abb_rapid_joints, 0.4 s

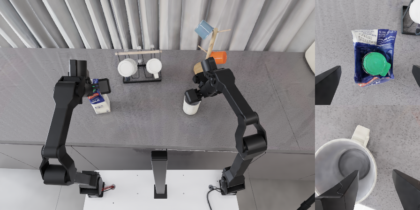R joints 13 102 96 -65 -3 -7, 388 -199 106, 31 13 -94, 36 -93 -1, 40. L joints -4 84 93 -62 -9 -11, 368 301 209, 62 11 -78, 17 -98 0, 86. Camera -136 3 870, 53 1 -85, -1 -100 -2
T_ROB_R: MoveAbsJ [13.2,101.7,96.3,-65.5,-2.8,-7.0], vmax, fine, tool0;
T_ROB_R: g_MoveTo 40.0;
T_ROB_L: MoveAbsJ [-3.8,83.6,93.5,-61.8,-8.6,-10.7], vmax, fine, tool0;
T_ROB_L: g_MoveTo 85.7;

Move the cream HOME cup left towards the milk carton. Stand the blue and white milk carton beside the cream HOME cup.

T_ROB_R: MoveAbsJ [13.4,103.2,95.7,-64.7,-2.5,-7.3], vmax, fine, tool0;
T_ROB_R: g_MoveTo 36.9;
T_ROB_L: MoveAbsJ [-3.1,85.0,89.6,-57.9,-7.6,-10.3], vmax, fine, tool0;
T_ROB_L: g_MoveTo 86.0;
